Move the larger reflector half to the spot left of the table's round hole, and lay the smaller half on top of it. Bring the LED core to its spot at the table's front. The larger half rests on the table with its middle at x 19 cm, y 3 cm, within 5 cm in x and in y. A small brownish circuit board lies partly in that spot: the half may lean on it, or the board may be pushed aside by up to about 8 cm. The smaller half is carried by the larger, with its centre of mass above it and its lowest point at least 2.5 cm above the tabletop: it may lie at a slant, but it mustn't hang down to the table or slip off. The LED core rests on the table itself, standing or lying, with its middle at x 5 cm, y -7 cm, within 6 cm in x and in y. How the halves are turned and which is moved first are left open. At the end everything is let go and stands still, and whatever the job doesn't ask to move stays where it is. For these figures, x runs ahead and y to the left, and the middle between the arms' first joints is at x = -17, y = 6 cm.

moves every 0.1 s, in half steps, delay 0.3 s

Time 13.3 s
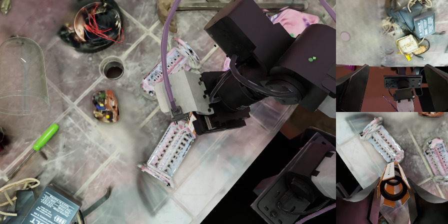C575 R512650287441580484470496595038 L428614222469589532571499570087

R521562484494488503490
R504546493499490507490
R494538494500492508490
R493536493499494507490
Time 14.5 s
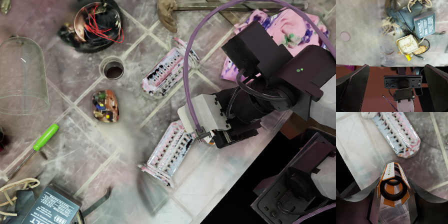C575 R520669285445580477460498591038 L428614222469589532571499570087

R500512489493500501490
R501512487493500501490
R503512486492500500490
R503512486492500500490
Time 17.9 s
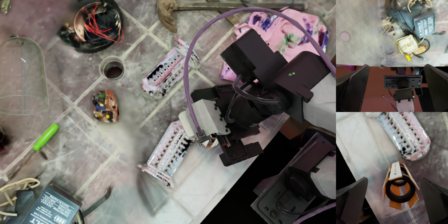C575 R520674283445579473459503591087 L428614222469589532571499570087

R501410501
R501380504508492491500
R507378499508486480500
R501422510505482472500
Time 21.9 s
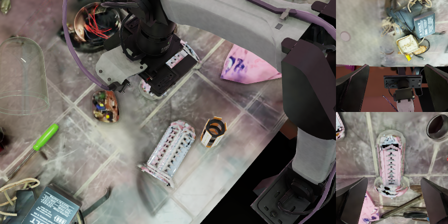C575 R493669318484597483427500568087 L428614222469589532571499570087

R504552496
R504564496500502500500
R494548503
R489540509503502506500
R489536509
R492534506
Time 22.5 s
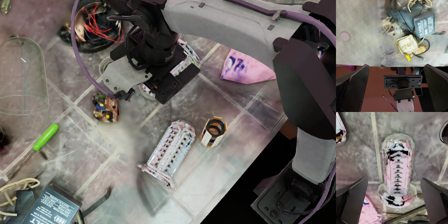C575 R495676317486597481427502568087 L428614222469589532571499570087

R493530504
R493526504
R494520503
R497518503
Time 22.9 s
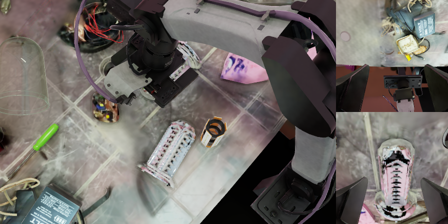C575 R494682317484597483427500568087 L428614222469589532571499570087

R497520503
R499522501
R499518501
R499512501
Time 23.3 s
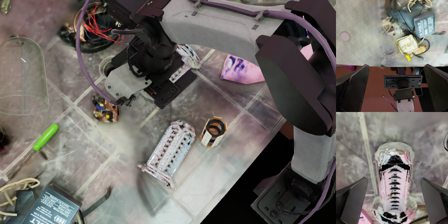C575 R494684317484597483427499568087 L428614222469589532571499570087

R499506501
R499504501
R500504500
R501504499
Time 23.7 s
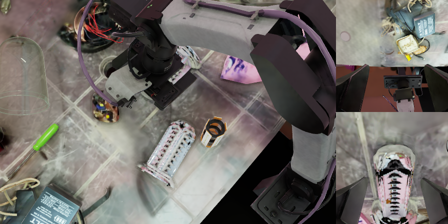C575 R494687317484597483427499568087 L428614222469589532571499570087

hold
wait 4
R500500500499502499460
R500500500499502499460
R500500500499502499460
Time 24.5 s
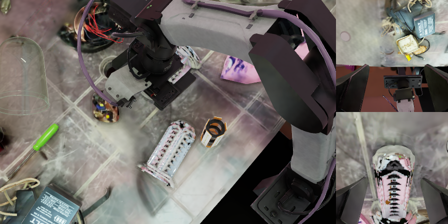C575 R494687318484597483427499568087 L428614222469589532571499570087

R500500500500502500460
R500500500500502500460
R500474500
R500450500
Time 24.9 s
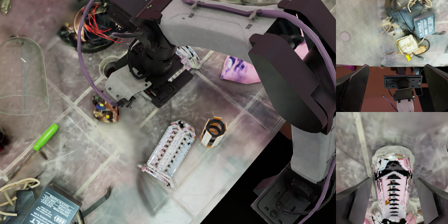C575 R494687318484597483427500568073 L428614222469589532571499570087

R500426500
R499404501
R501418499
R504434496
R507452493
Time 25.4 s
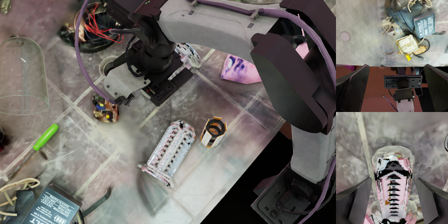C575 R493684318485597482427501569073 L428614222469589532571499570087

R503458497
R500458500503500506490
R499458501503500506490
R497460503504500507490
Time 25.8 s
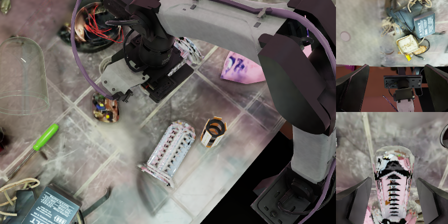C575 R494680317486597481428503569073 L428614222469589532571499570087

R496472501
R499490499
hold
R499506499
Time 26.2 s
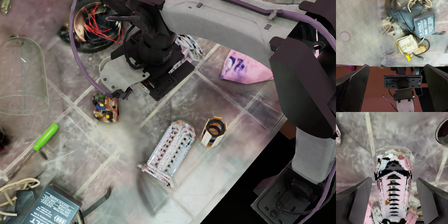C575 R494675318484597483428500569073 L428614222469589532571499570087

R497506500
R497504500
R499504501
R499504501
R499504501
R497504500
R499504501
R499504501
R479500479499508499490
R459498456499516499490
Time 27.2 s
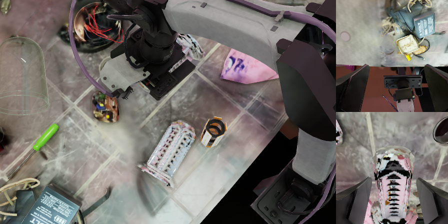C575 R494674317483597483428499569073 L428614222469589532571499570087

R446496441500520500490
R440500432500526500490
R437502438501532501490
R437500447504534501490
R433502451506536503490
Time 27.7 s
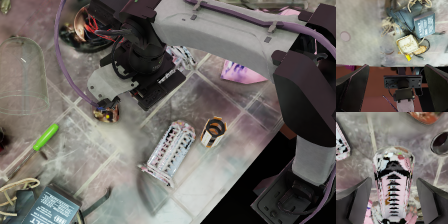C575 R488673310483597482431501572073 L428614222469589532571499570087

R432506450506536500490
R436510454506536500490
R435510452507536501490
R435510452507536501490
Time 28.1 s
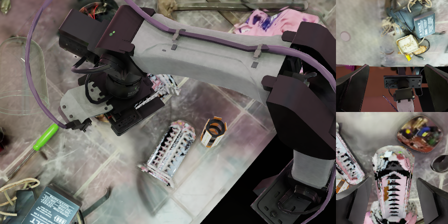C575 R479672298481597483440502580073 L428614222469589532571499570087

R433508454509536503490
R435526458509536503490
R443540466509536503490
R450548473508532500490
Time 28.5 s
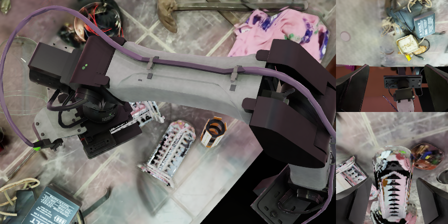C575 R472672289481597484449504586073 L428614222469589532571499570087

R456540485509528503490
R462536496509522506490
R469532506510516507490
R475534509510512507490
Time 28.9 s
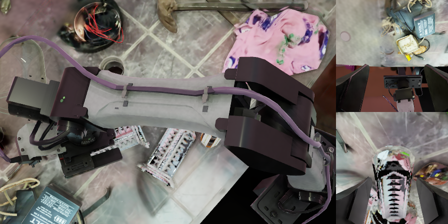C575 R465677280481597487463505593073 L428614222469589532571499570087

R480538509510510504490
R486540506509508503490
R493538504508506500490
R496542504508504500490
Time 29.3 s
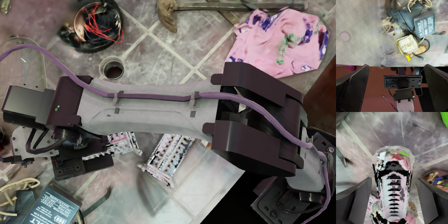C575 R461680279479597489469504595073 L428614222469589532571499570087

R499544504508502500490
R500546506507502499490
R500540506507502499490
R500532506507502499490
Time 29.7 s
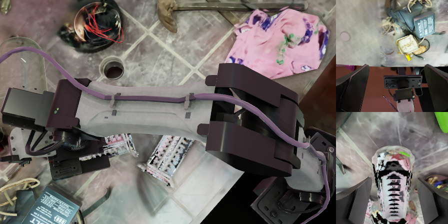C575 R460682279477597490471503596073 L428614222469589532571499570087

R501528504507502499490
R503526506507502499490
R503528506507502499490
R503526506507502499490
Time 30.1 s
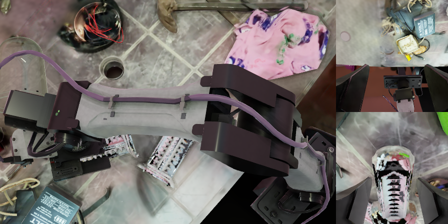C575 R460684279477597490471503596073 L428614222469589532571499570087

R501522504507502499490
R500514503
R497506503
hold
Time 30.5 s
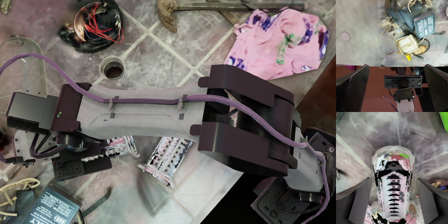C575 R460686279478597491471502596073 L428614222469589532571499570087

hold
hold
hold
hold
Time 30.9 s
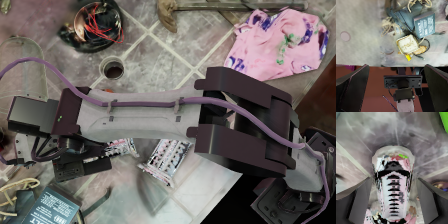C575 R460687279478597494472500596073 L428614222469589532571499570087

R503500500499500499515
R503500500499500499515
R503500500499500499514
hold
hold
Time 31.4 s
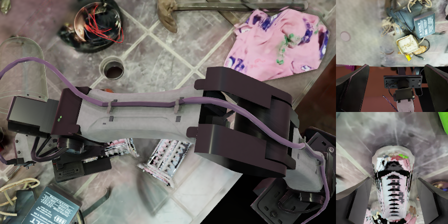C575 R460687279477597494472500596080 L428614222469589532571499570087

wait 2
R503454500
R501408501
R499366501501484501500
R496336501503470503500
R524328498501458501500
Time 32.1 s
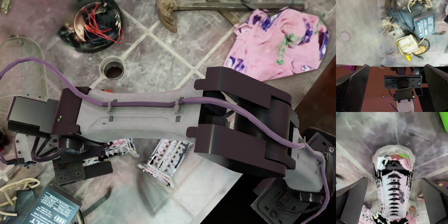C575 R460686279479597494472500596087 L428614222469589532571499570087

R549328495500452497500
R586368490499452496500
R603404487497454497500
R614436487496456499500
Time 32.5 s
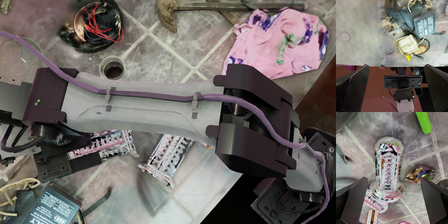C575 R457668280478597493462498593087 L428614222469589532571499570087

R613458491496458499500
R605472494496460501500
R600476492496460504500
R568476491494470506500
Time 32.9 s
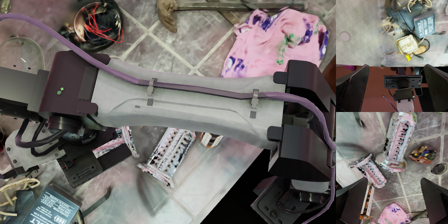C575 R471656279483598490445499583087 L428614222469589532571499570087

R558490493494470509500
R561510493494468509500
R571524491494466509500
R542508494496472513500
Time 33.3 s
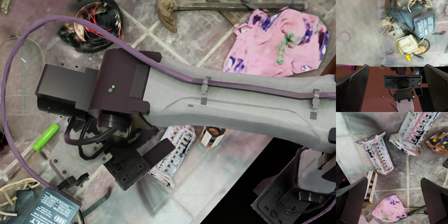C575 R485655279487598487433501574087 L428614222469589532571499570087

R514506497496474518500
R500512497496476518500
R503518497496478516500
R501514496496480516500
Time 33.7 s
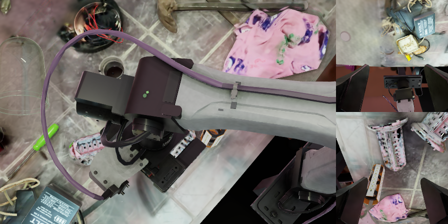C575 R497661278493598484425506566087 L428614222469589532571499570087

R497504497497484517500
R494500497497486517500
R494496497497486517500
R496498496496488516500
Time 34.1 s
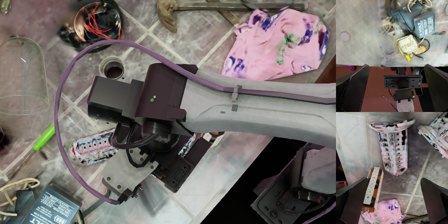C575 R499667278494598482419505559087 L428614222469589532571499570087

R499498496496488516500
R499498496497488514500
R496492496497490514500
R490486496497494514500
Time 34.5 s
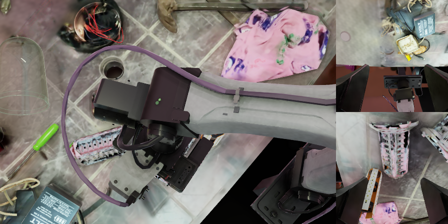C575 R500669278493598482417504555087 L428614222469589532571499570087

R490482496497494514500
R491482494496496513500
R494482494497496511500
R494482494497496511500
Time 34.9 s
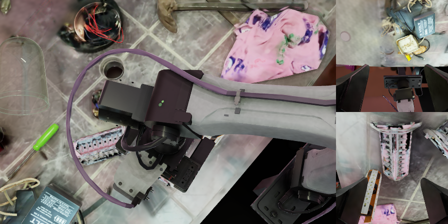C575 R500671279493598481416504553087 L428614222469589532571499570087

R496484496496496510500
R497492497497498506500
hold
hold
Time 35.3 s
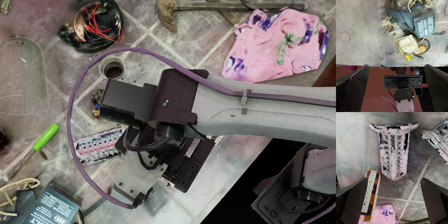C575 R500669278489598481415501552087 L428614222469589532571499570087

hold
hold
hold
R500530500
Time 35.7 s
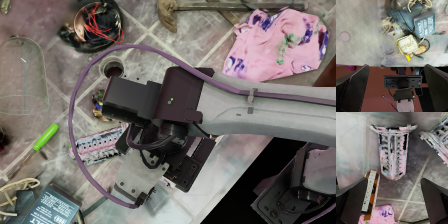C575 R499669278488597480415500552087 L428614222469589532571499570087

R500554500
R503568500
R494556503
R487550504
R487546504
R492544503
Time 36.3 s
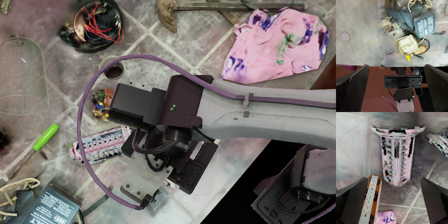C575 R501675277488597479415501552087 L428614222469589532571499570087

R493538501
R493532501
R494526503
R499528501
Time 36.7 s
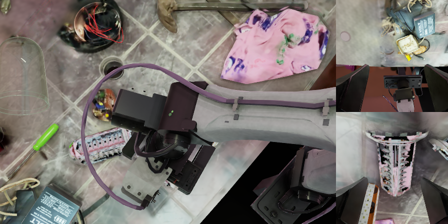C575 R501681278487597480415499552087 L428614222469589532571499570087

R499528501
R500530500
R500526500
R500520500
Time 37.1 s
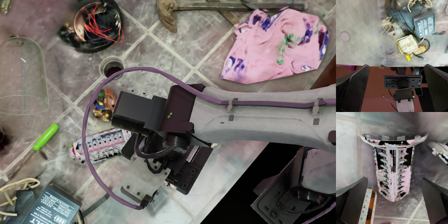C575 R500684278486597480415498552087 L428614222469589532571499570087

R503516500
R503514500
R504514499
R504512499
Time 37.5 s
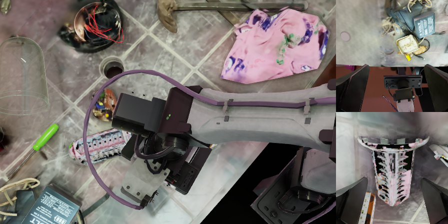C575 R499686278486597480415498552087 L428614222469589532571499570087

R504510499
R503506500
hold
hold
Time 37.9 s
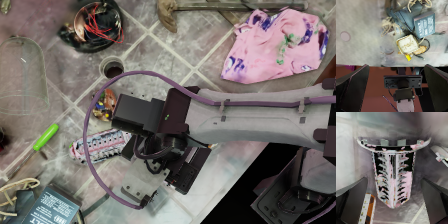C575 R500687278487597480415499552087 L428614222469589532571499570087

hold
hold
R500500500500500500460
R500500500500500500460
R500500500500500500460
